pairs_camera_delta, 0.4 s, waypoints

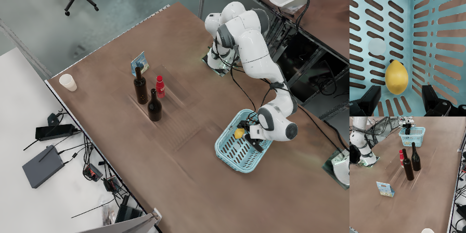R 398 85 1242, -25 7 97, -73 -67 -14, 65. Camera 1268, 0 -39 -92

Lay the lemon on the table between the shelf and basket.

position x=-1 y=+10 z=+42 rotation rx=-0.8 ry=-0.4 rz=+0.9 grip=-1
